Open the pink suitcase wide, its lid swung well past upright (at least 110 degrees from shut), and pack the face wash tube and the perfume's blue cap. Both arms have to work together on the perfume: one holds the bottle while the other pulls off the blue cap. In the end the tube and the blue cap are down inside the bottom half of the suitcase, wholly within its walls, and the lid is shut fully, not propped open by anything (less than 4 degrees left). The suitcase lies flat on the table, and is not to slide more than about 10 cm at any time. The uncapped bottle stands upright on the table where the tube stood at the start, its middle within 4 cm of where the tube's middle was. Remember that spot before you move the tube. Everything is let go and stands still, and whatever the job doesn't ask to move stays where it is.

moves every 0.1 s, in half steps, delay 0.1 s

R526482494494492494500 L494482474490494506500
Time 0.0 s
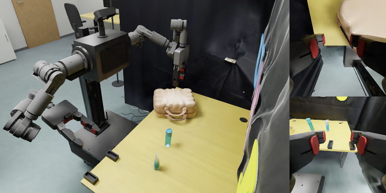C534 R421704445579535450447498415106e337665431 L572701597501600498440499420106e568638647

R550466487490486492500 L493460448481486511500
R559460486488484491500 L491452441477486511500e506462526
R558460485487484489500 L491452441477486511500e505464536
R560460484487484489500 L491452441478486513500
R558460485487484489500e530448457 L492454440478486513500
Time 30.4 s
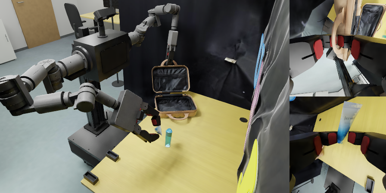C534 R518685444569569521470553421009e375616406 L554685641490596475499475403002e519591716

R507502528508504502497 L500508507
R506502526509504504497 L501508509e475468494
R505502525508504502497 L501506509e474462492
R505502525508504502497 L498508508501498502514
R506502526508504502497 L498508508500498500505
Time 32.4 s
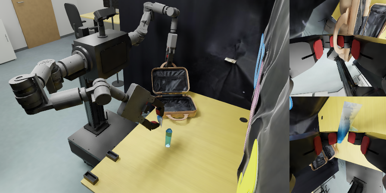C534 R524688470565569532452570446009e389616407 L554693648489596475500475403002e509579713

R506502526509504504497 L501510506
R506502526509504504497 L500510507
R505502525507504505497 L500508507
R505502525507504505497 L500508507
R506502526507504505497 L501508506e497486490
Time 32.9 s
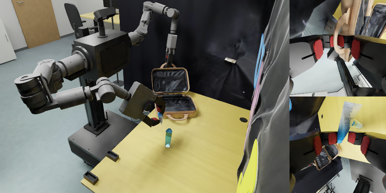C534 R526688477564569535448572454009e394616408 L554695650489596475501475403002e508578713

R507502528507504505497 L501508506e498484489
R504502527509504504497 L500508507
R504502523508504502497 L500508507
R505504525507504505497 L499508505
R506502526507504505497 L501510506
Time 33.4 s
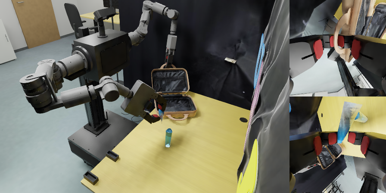C534 R527688485562568538443573462009e398616409 L554698652489596475501475403002e508576711

R505502529507504505497 L501510506e502486487
R504502527507506505497 L500508507e501482486
R505502525507504505497 L500508507
R507502524507504505497 L500508504
R506502526507504505497 L499510505
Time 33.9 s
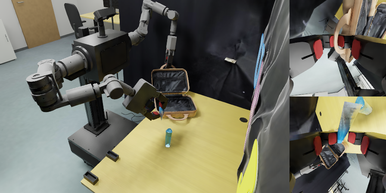C534 R529689491561569540438572470009e403615411 L554700653489596475501475403002e507574710

R504502527507504505497 L500510507e505486488
R505502529507504505497 L501510506499500503500e505484485
R505504525507504505497 L500508504
R505502525507504505497 L499508505
R506502526507504505497 L499510505
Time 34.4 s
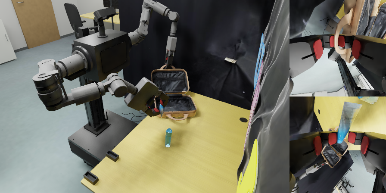C534 R530690499559568543434571478009e408616413 L554702655488596474501474403002e508572708

R506504526508504507497 L501510506e502486487
R506504526508504507497 L501510506e503482485
R505502525507504505497 L499508505
R503502526507504505497 L500508504
R505504525506504506497 L499510505
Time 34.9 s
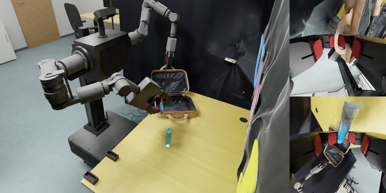C534 R532691505557568545429569485009e412616415 L554705656488596474501474403002e509570706

R506506526506504506497 L500510507e507486484
R505504529508504507497 L501510506503500501500e507482480
R505504525507504505497 L500510504
R504504523507504505497 L499508505
R506504526507504508497 L499510505
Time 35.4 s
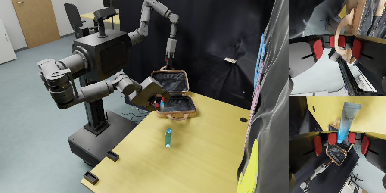C534 R533692512556568547425566492009e417617418 L554707657488596475502475403002e511568704

R506504526507504508497 L501510506e507486484
R505504529507504505497 L501510506e508484479
R505504525507504505497 L496510505
R505506525506504506497 L499508505503500501500
R505506525505504509497 L500510504
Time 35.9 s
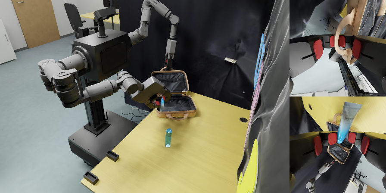C534 R535694519553568550421562500009e422618422 L554710659487596476502476403002e512566701

R504506527505504509497 L500512504
R505506529505504509497 L500510504e510488482
R505506525504504507497 L500508504e510484478
R503508526504504507497 L500510504
R505508525505506509497 L499510505503500501500
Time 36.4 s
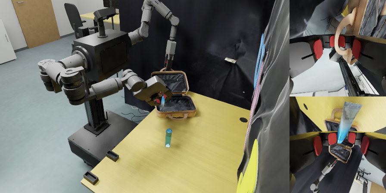C534 R536695526551570551417556506009e427618426 L554712660487596476502476403002e515564698

R506508526505504509497 L499510505
R506508526505504509497 L501510506
R504506523504504507497 L500510504e513492483
R502508524504504507497 L500510504e513488479
R505510525505504509497 L499510505
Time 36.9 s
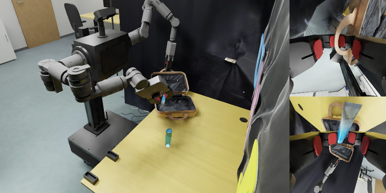C534 R538697532548571551414549512009e433619431 L554715661487597477502477403002e517564696

R506512526505504509497 L499510505503500501500
R504512527505506509497 L500510504
R504510523504504507497 L500510504
R506510522504504507497 L499510503e513494483
R505512525505506509497 L499510503e516492479
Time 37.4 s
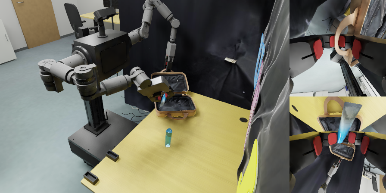C534 R540700538545572552411542517009e437620437 L554718662487597479502479402002e519563694

R503514526503504510497 L497512506503500501500
R504516523503504510497 L500510504
R505512520504504507497 L500510504
R505514520504504507497 L499510503
R505518520503506510497 L499510503e518496483
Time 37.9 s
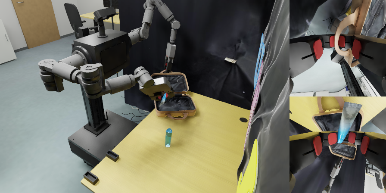C534 R541704543542574553409535522009e441622443 L554720663487597480501480402002e521562692

R503520521503506510497 L500510504501502502500e520496479
R504518523504504507497 L500512504
R504516519504504507497 L499510503
R504518514502504508497 L499510503503500501500
R504524514502506508497 L500510504e513496483
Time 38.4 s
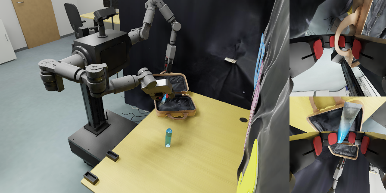C534 R543709548538575554408527528009e444625449 L554723664486597481501481402002e525563689

R504526514503506510497 L500512504
R504524514503506510497 L499512503
R504520514502504508497 L499510503
R503522510502504508497 L499510503e513498483
R502524511502504508497 L499510503e516498479
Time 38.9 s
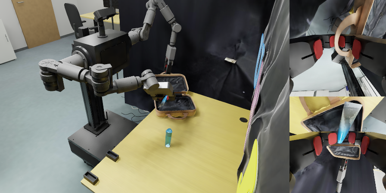C534 R544715551535577554408518534009e447628456 L553726664486597481501481402002e528563687

R504526507502506508497 L498512504503500501500
R502526511504506507497e504524523 L499512503
R502524508504504507497e503524521 L500510504
R502526508502504508497 L499508503
R503528505500504507497 L499510503
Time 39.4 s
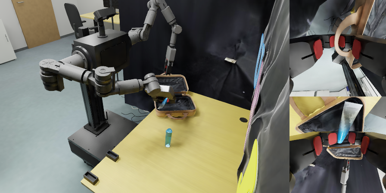C534 R545721553532577554408511539009e448632461 L554728665486597482501482402002e531563684

R502526508501504506497 L499512503503500501500
R503526510501504506497 L499512503e515504486
R502522508501504506497 L501510502
R501524509 L498510501
R502526508499500503497 L499510503
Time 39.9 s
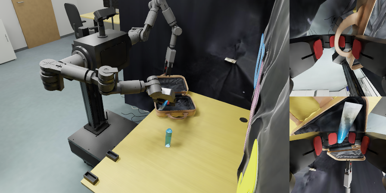C534 R545728556530579554409505542010e450635469 L554731666486598483502483401002e534565683

R503526510 L501510502
R502526511498500501497 L500512500503500501500
R502522508 L498510501
R500500500500500500497 L500500500
R500500500 L500500500
